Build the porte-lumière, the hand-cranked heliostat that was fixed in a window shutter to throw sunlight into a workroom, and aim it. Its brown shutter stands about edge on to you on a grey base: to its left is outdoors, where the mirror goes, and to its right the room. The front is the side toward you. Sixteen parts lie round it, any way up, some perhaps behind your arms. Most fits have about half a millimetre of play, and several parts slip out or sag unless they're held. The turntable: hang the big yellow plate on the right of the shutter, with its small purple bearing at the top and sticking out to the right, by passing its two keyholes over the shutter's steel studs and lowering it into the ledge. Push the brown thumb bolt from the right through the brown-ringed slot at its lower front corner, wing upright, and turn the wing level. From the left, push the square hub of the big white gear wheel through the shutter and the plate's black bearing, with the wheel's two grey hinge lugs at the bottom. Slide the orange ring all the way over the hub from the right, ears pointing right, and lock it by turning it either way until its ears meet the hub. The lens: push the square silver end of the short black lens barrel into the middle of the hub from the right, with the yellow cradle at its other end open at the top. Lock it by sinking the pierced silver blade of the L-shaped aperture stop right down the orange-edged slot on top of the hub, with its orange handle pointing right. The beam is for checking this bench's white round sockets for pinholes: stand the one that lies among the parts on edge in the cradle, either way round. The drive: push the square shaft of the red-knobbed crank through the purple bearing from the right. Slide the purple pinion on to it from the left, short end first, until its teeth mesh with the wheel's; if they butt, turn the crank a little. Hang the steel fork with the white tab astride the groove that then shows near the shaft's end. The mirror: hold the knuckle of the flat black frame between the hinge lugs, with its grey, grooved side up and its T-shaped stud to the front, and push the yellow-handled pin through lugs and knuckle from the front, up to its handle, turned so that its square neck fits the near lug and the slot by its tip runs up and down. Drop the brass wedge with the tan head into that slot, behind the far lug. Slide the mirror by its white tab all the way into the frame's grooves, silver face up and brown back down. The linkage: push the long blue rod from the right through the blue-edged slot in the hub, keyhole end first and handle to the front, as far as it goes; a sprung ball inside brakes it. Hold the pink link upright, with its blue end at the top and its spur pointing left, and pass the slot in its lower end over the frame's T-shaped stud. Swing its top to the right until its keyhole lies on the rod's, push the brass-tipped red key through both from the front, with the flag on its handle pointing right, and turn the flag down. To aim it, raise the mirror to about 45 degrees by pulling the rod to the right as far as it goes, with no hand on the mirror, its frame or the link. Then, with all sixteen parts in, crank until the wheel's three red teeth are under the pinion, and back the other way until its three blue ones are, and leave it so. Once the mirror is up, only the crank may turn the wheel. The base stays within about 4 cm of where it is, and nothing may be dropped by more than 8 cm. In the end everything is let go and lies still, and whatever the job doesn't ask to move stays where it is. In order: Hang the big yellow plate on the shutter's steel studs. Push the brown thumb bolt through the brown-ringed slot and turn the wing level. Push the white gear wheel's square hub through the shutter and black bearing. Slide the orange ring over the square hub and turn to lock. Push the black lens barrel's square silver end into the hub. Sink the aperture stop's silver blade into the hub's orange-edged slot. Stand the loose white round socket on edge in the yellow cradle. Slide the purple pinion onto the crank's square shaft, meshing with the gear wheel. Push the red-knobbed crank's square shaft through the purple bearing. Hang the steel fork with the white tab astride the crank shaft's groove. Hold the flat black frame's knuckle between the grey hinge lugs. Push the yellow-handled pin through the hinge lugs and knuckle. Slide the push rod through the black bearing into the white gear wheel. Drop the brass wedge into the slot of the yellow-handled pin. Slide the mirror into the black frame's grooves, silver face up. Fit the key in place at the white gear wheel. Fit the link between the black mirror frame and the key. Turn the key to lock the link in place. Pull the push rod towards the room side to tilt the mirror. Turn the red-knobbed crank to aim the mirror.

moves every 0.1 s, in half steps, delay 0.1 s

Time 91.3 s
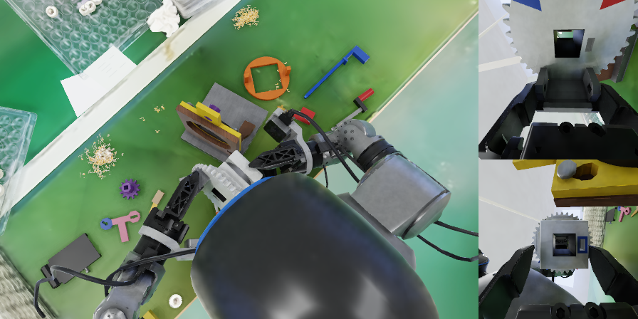C579 R504647277409469472473595484069e570639267 L484642274543523587474596488065e474639194

R521514507
R520512505
R518512504
R518512504
